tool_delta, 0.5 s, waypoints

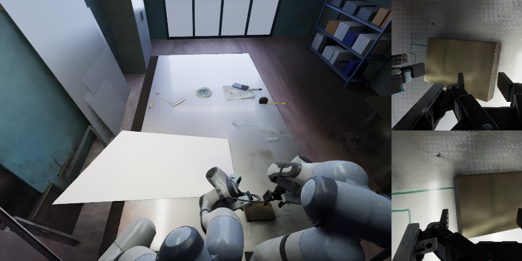R 413 1036 392, -26 93 -27, -96 -27 1, 88. L 267 1026 384, 59 79 -17, -81 55 -20, 49. Camera 1109, -1 73 68, 100 1 0

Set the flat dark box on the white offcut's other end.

R493502531500500500500 L494511528500500500499
